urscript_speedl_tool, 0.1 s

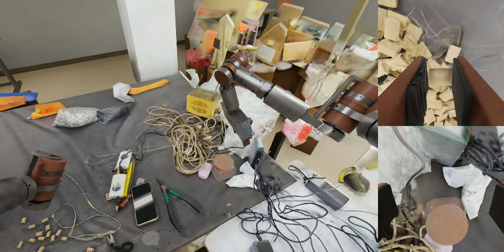R 202 497 521, 37 93 8, 25 -1 -97, 72. L -708 639 228, 0 100 0, 100 0 -1, 18. Base. Camera 691, -1 65 76, 100 1 0

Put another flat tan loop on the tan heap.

speedl(in_tool([0.000, 0.000, 0.000, 0.00, 0.00, 0.00]), a=5) # right
rq_move(1) # right
speedl(in_tool([-0.128, -0.079, -0.007, 0.06, 0.00, 0.59]), a=5) # left
rq_move(202) # left
set_base([0.000, 0.000, 0.00])
